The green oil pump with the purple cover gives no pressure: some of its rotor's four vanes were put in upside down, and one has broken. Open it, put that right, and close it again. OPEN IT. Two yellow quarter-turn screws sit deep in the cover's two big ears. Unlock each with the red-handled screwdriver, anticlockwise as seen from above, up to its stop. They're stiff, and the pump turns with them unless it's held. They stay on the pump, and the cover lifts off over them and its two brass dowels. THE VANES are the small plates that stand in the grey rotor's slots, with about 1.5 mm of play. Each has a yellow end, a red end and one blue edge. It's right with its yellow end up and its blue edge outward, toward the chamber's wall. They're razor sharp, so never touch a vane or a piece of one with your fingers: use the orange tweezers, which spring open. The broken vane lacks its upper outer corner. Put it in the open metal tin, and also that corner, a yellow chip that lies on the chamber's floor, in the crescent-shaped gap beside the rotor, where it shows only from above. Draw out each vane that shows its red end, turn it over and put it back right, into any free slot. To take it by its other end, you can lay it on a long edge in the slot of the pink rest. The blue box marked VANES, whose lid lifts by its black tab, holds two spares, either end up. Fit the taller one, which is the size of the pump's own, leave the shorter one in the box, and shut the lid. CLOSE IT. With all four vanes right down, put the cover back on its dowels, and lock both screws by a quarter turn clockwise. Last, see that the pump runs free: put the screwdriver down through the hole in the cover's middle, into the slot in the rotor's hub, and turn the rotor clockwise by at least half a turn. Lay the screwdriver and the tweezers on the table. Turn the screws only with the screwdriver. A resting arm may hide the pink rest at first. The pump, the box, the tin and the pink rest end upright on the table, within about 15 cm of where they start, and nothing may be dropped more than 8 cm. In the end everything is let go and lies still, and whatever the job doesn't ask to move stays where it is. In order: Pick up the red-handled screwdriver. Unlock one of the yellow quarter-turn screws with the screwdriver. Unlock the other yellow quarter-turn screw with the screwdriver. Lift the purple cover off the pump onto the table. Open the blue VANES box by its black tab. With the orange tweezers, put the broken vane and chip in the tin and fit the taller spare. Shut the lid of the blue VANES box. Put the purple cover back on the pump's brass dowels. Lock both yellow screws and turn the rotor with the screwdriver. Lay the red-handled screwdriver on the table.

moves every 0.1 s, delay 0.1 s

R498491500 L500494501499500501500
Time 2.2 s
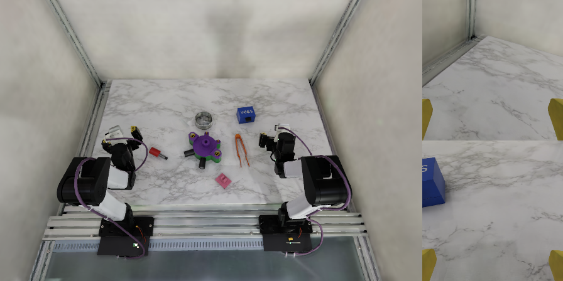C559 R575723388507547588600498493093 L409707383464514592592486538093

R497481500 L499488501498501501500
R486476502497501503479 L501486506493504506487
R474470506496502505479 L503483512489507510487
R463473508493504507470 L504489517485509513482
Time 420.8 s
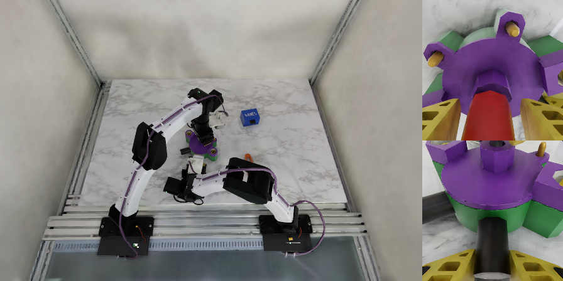C559 R489732357512544589599499488026 L494718379497600498565500424047

L502497501501415500500
L502497501501414500500
L502497501501437500500
L502497501501459500500
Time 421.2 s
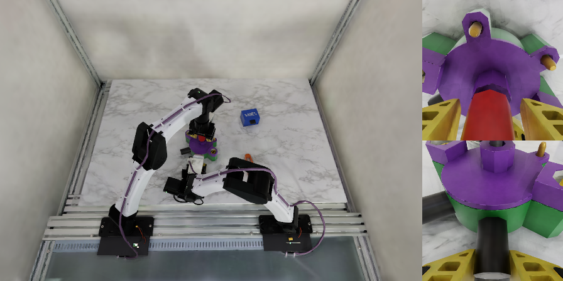C559 R489732357512544589599499488026 L494718379497600497599502488047

L502497501500478499500
L502497501500487499500
L502496501500492499500
L502496500500494499500
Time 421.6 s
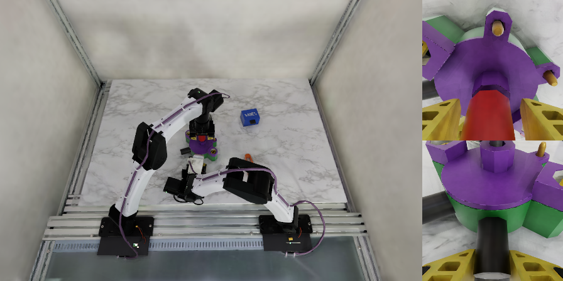C559 R489732357512544589599499488026 L494718379497600497600503504047

L502496501500496499500
L501497500
L500498499
L499500498
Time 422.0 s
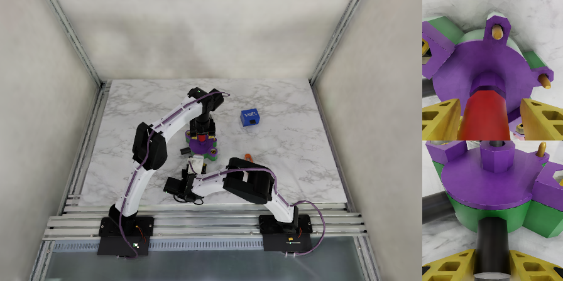C559 R489732357512544589599499488026 L495718380498600498600502508047

L499500498
L499500498
hold
hold
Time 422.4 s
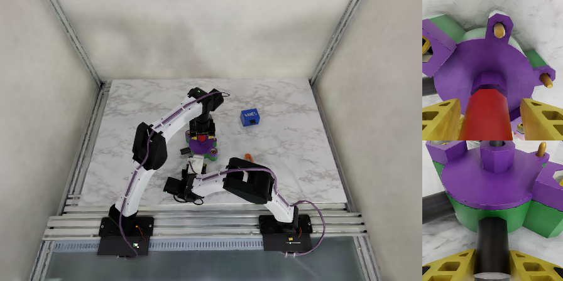C559 R489732357512544589599499488026 L495718380498600497600502508047

hold
L500500500500500500460
L500500500500500500460
L500500500500500500472
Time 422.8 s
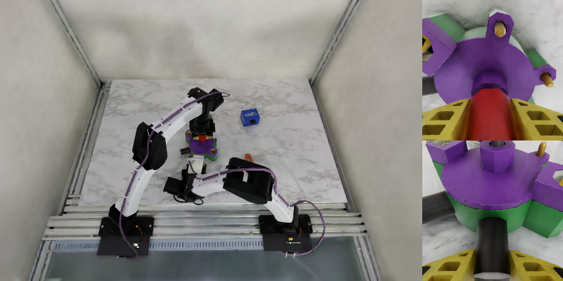C559 R489732357512544589599499488026 L495718380498600497600502508030

L500500500500501500472
L500500500500500500472
L500500500500516499490
L500500500500532499490
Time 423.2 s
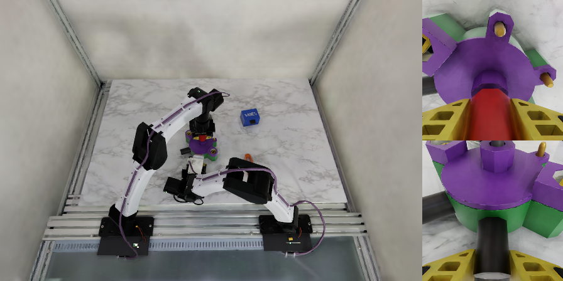C559 R489732357512544589599499488026 L495718380498600497600502506030

L500500500500546499490
L500500500500553499490
L500500500500557499490
L500500500500559499490
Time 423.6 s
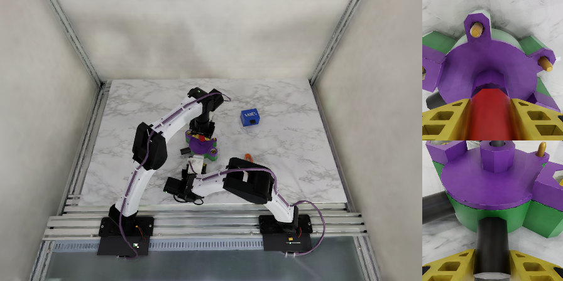C559 R489732357512544589599499488026 L495718379498600497593501463030

L500500500500560499490
L500500501500560499490
L500500501501560499490
L500500501501561499490
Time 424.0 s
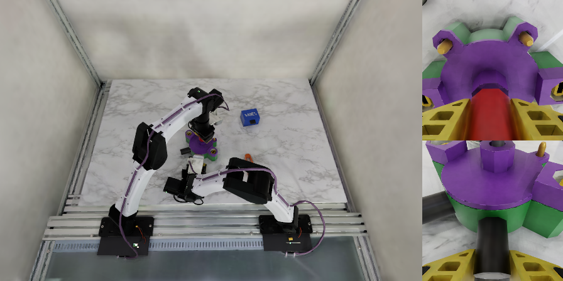C559 R489732357512544589599499488026 L495718379499600497560499420030

L499500501501561499490
L500500501501561499490
L500500501501561499490
L500500501501560499490
